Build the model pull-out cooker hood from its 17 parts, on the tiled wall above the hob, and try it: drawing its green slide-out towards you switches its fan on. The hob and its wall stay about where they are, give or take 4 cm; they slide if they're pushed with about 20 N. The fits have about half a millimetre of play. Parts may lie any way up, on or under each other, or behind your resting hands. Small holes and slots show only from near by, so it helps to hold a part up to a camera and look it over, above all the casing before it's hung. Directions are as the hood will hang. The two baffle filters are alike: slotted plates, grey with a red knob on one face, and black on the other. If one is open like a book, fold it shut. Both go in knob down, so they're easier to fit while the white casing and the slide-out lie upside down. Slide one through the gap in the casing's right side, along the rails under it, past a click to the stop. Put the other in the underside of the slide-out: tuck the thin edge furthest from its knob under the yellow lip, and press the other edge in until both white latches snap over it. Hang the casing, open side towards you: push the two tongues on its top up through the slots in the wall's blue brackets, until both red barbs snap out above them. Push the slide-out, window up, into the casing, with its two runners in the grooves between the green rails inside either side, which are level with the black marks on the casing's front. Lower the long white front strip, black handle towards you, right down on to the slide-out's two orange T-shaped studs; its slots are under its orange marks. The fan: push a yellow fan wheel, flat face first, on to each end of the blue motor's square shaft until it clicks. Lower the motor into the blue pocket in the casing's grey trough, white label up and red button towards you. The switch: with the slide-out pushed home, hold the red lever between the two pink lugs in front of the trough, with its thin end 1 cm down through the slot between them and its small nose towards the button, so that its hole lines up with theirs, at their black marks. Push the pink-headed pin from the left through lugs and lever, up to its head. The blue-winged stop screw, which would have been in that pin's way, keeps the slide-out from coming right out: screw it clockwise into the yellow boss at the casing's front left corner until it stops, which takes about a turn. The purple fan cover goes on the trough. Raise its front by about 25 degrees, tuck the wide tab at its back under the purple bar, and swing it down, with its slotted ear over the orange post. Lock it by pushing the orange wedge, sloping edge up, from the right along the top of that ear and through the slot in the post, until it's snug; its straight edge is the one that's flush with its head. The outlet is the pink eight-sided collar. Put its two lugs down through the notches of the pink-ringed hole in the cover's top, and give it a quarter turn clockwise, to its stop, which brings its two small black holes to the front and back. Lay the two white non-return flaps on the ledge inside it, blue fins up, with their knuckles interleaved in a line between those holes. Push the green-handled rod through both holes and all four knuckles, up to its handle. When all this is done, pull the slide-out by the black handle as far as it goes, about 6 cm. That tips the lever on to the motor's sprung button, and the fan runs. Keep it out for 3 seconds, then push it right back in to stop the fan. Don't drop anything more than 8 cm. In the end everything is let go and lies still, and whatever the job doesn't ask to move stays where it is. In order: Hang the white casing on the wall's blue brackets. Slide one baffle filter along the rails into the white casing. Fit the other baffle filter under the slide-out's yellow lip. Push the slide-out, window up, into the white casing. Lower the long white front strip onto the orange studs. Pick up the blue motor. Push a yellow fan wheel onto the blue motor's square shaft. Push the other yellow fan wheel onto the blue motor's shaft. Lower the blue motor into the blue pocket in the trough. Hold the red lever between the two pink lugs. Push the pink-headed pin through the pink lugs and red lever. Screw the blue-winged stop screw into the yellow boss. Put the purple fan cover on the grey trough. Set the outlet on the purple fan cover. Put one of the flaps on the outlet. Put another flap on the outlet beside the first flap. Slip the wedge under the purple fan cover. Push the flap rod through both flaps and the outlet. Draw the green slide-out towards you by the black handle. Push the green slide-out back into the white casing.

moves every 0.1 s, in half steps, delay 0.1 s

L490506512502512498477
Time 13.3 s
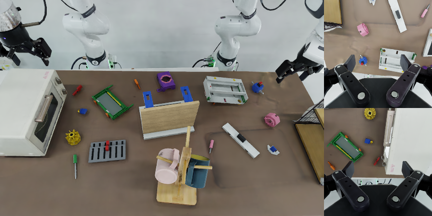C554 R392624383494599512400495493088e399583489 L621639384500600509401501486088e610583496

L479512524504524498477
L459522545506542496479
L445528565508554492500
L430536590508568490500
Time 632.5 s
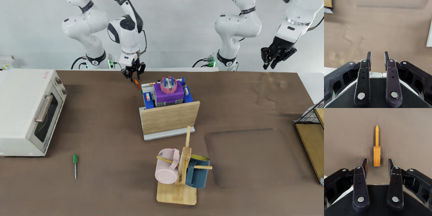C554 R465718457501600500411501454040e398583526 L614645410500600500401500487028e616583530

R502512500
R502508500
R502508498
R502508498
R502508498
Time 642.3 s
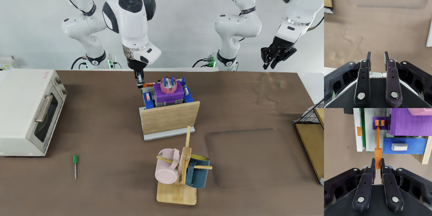C554 R479663396501600501521500402011e410583494 L614645410500600500401500487028e616583530

R516498498
R518498500
R522498501
R522498501
R522498501
R522498501
R522498501
R522498501
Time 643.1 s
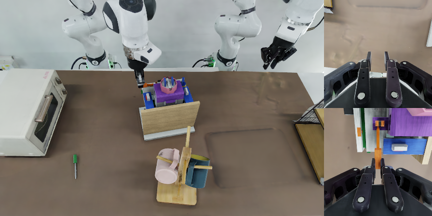C554 R480663396501600501521501402011e410583494 L614645410500600500401500487028e616583530

R522498499
R522498499
R522498499
R522498499
R522498499
R522498499
R522498499
R522498499
R520498498
R516498498
R514498498
R510498498
R508498498
R504498498
R502498498
R498498498
R500498496
R500498494
R502498492
R502498492
R502500492
R502502494
R502502496
R502502498
R502500498
R504498500
R504496498
R504496498
R504496496
R506496494
R506498492
R506498492
R506500494
R506502494
R506502496
R506502498
R506500500
R508498500
R508496500
R508496498
R508496496
R510496494
R510498494
R510500492
R510498494
R510498496
R514498498
R516498498
R520498498
R522498501
R522498501
R522498501
R522498501
R522498501
R522498501
R522498501
R522498501
R520500500
R508500500
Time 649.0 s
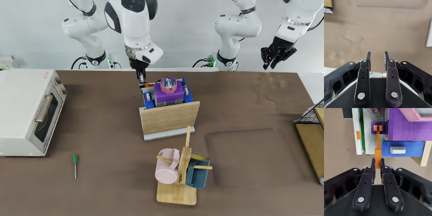C554 R482663396501600500520500402011e410583493 L614645410500600500401500487028e616583530

R496500498
R486498496
R484498496
R484498496
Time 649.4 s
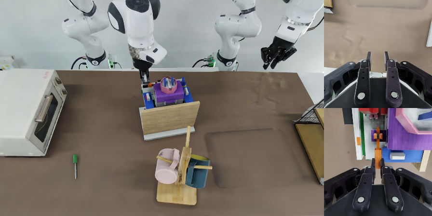C554 R484663397501600500521500402011e411584492 L614645410500600500401500487028e616583530

R484498498
R486498498
R486498498
R488498500
R490498500
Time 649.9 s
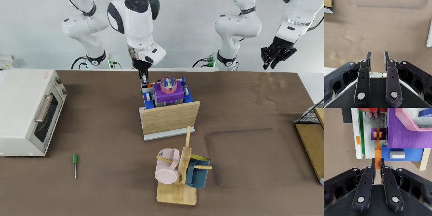C554 R484663397501600501520500402011e411583492 L614645410500600500401500487028e616583530

R492498500
R492498500
R494498500
R496500500
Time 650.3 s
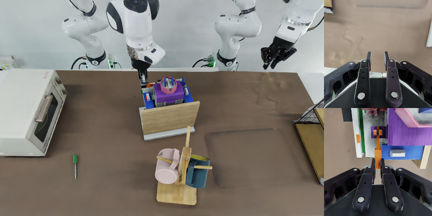C554 R483663396501600501520500402011e411583492 L614645410500600500401500487028e616583530

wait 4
R506502502
R512502502
R516504504
R520504504
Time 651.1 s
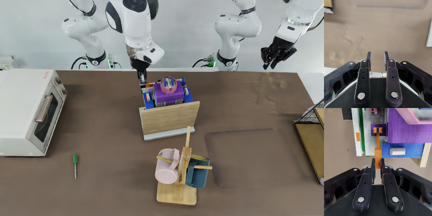C554 R482662396501600500520500402011e411583493 L614645410500600500401500487028e616583530

R526504505
R530504505
R532506505500500496490
R532508507502500492490
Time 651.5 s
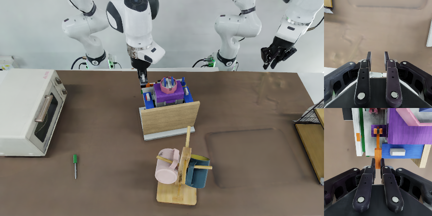C554 R482662396500600500521500402011e411583493 L614645410500600500401500487028e616583530

R532508507502500492490
R530506507502500492490
R528504507502502496490
R528502507502502500490
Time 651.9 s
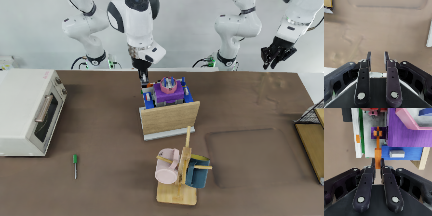C554 R483663396501600499521499402011e411583493 L614645410500600500401500487028e616583530

R526502507500502506490
R524500505500502510490
R526500507500502510490
R526500507502504508490
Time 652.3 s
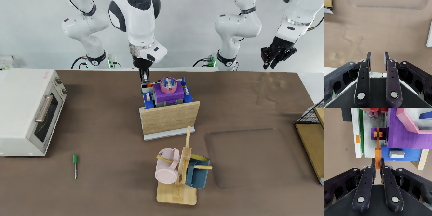C554 R484662396498600497523497403011e411583493 L614645410500600500401500487028e616583530

R526502507504504502490
R526504507506504498490
R526506507508504494490
R526506507508504492490
R526508507508504490490
R526508507508504488490
R526508507508504490490
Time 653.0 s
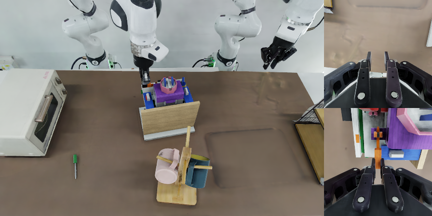C554 R484662396497600496522497403011e411583493 L614645410500600500401500487028e616583530

R526506507506504492490
R526506507506504496490
R526506507506504496490
R526504507506502496490
R526504507506502496490
R526504507506502496490
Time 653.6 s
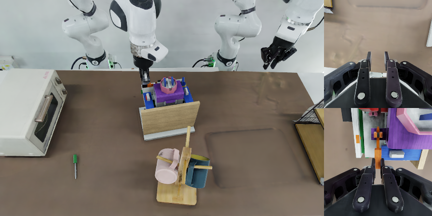C554 R484662397498600497522498402011e411583493 L614645410500600500401500487028e616583530

R524504505506502498490
R520502504
R518502504
R518502504
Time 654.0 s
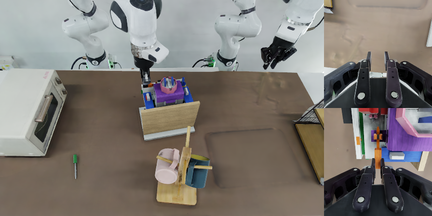C554 R485663397498600499521499402011e412584492 L614645410500600500401500487028e616583530

R518502504
R518502504
R518502504
R518502504
R518502504
R518502504
R518502504
R514504502500502496490
R510504502
R512506502500502488490
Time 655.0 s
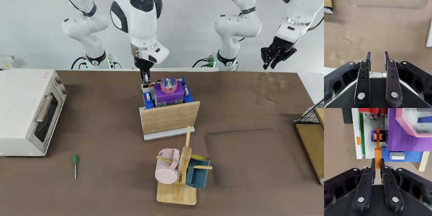C554 R485663397498600500521500402011e412584491 L614645410500600500401500487028e616583530

R514508502502500482490
R514506502500500484490
R514504500498498488490
R512500500494496498490
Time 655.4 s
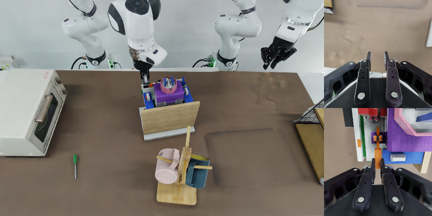C554 R485663397502600503519503402011e412584491 L614645410500600500401500487028e616583530

R512498500492496506490
R512496500490496512490
R512494500490496520490
R512494500490498520490
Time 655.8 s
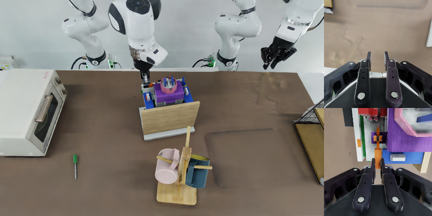C554 R485663397500600501520501402011e412584491 L614645410500600500401500487028e616583530

R514494502492498518490
R514496502494498508490
R514498502496498498490
R514500502496498492490
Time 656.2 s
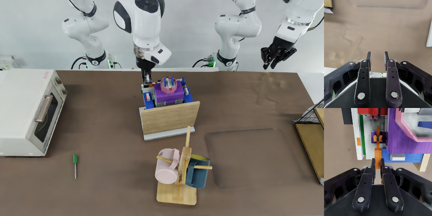C554 R485663397495600501520502402011e413584490 L614645410500600500401500487028e616583530

R514502502498498488490
R514502502498498484490
R514504500498498480490
R514500500496496486490
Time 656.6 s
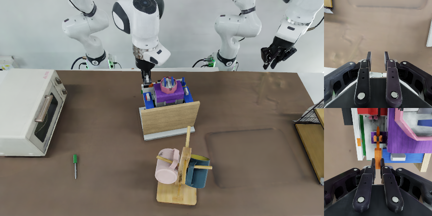C554 R485663397497600503519503402011e413584490 L614645410500600500401500487028e616583530

R514498500494496494490
R514496500492496498490
R514496500492496500490
R514496500492496500490
R514496500492496500490
R514496500492496500490
R514496500492496500490
R514496500492496500490
R514496500492496500490
R514496500492496500490
R514496500492496500490
R514496500492496500490
R514496500492496500490
R514496500492496500490
R514496500492496500490
R514496500492496500490
R508498500496498500490
R502498500498500500490
R502498500498500500514
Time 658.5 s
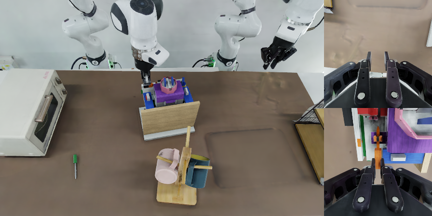C554 R485663397498600503519503402011e413584490 L614645410500600500401500487028e616583530

R502498500498500500508
R502498500498500500508
hold
R490498494
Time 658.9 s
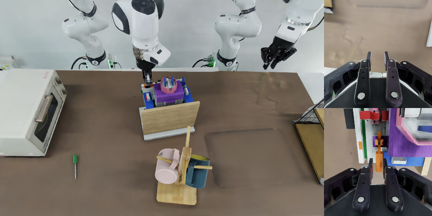C554 R487663398499600503520503402020e413584490 L614645410500600500401500487028e616583530

R488498492
R486498492
R486500494
R488500496
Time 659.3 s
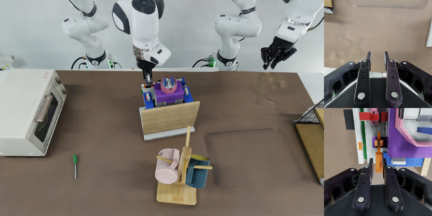C554 R487663398499600503519503402019e413584490 L614645410500600500401500487028e616583530

R490500498
R494500500
R494500502
R494500502
R494500502
R496500502
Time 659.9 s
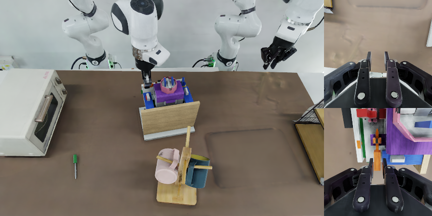C554 R486663397499600503518503402019e413584490 L614645410500600500401500487028e616583530

R496500504
R498500504
R498500504
hold
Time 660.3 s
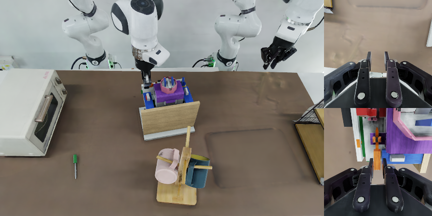C554 R486663397498600502519503402019e413584490 L614645410500600500401500487028e616583530

hold
hold
hold
hold
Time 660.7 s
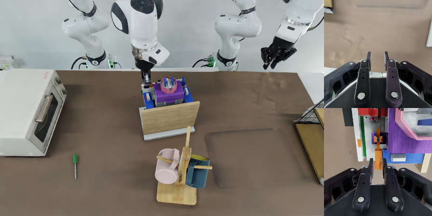C554 R485663397498600502519502402019e413584491 L614645410500600500401500487028e616583530

hold
R502490498
R502480498
R502462498
R502446496
R490434490502508500500
R476426483502516500500
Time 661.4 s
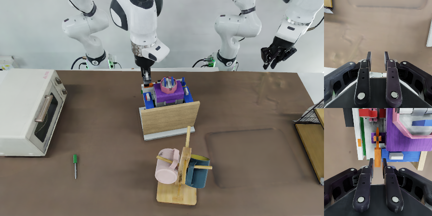C554 R486659397499600501519501402019e412584491 L614645410500600500401500487028e616583530

R447450463500534498500
R419474448500548496500
R393510434500558494500
R382534427500564492500
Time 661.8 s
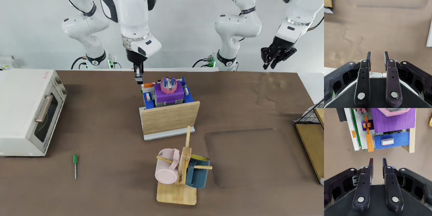C554 R478652391501600498503498400019e410583492 L614645410500600500401500487028e616583530

R380554427498566490500
R384562431498566488500
R389566435496566488520
R393566438496566486520
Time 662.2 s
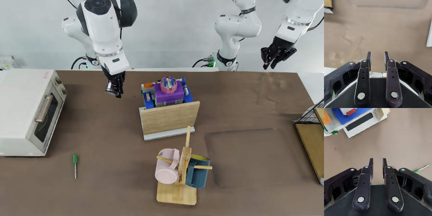C554 R458659378502600495471496404020e407583491 L614645410500600500401500487028e616583530

R397570438496564486519
R399572436498564486506
R402578432498564484500
R406584426498564484500
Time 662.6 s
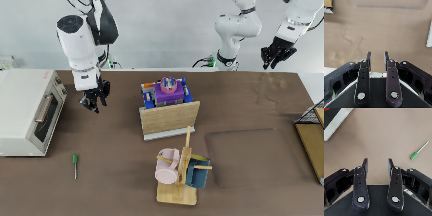C554 R439669368503599490442493419040e404583489 L614645410500600500401500487028e616583530

R408592422498562484500
R410596420498562484500
R414598418498560486500
R416600418496560486500
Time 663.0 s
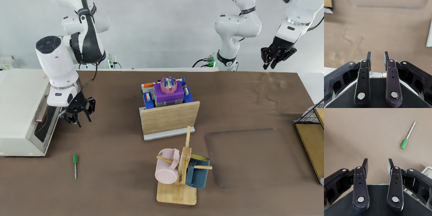C554 R422682358504599486420494440040e403585483 L614645410500600500401500487028e616583530

R426600422496556486500
R434598424496552486500
R451594435498544488500
R465588439498536490500
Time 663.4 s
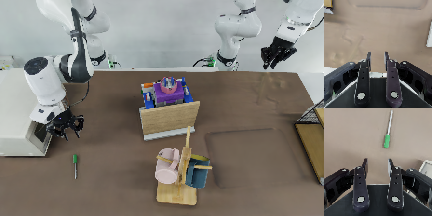C554 R409696349504598482407496463040e403589473 L614645410500600500401500487028e616583530

R485578448500526492500
R499570454500518492500
R505546462500512492500
R507526468500508494500
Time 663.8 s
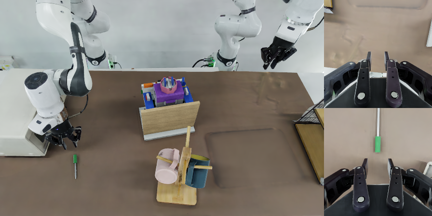C554 R405707345503598481404498473040e404593466 L614645410500600500401500487028e616583530

R507510472500508494500
R507504476500506494500
R507504478500506494500
R506506480500506494500
